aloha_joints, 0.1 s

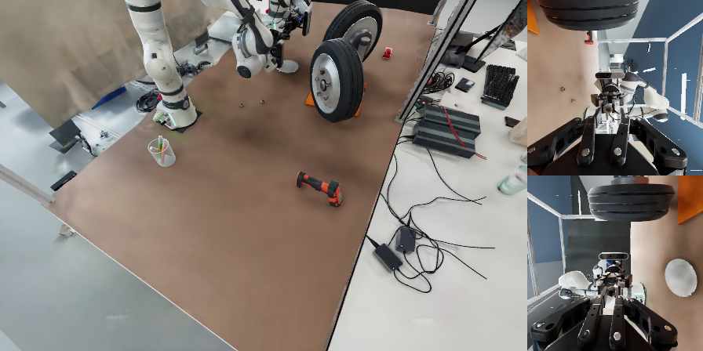R joints 44 6 -1 -148 129 107 -70, 282 -4 259, -3 100 -1, 0 -1 -100, 20. L joints -27 3 -18 -153 -132 107 74, 277 26 266, 3 -100 3, -1 3 100, 42. Camera 853 -1130 863, -29 48 -83, 87 50 -2
[-0.463, 0.056, -0.310, -2.668, -2.299, 1.860, 1.283, 0.47, 0.766, 0.100, -0.021, -2.579, 2.246, 1.873, -1.219, 0.23]

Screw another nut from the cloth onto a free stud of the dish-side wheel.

[-0.466, 0.063, -0.311, -2.645, -2.289, 1.899, 1.261, 0.47, 0.766, 0.100, -0.021, -2.579, 2.246, 1.873, -1.219, 0.00]
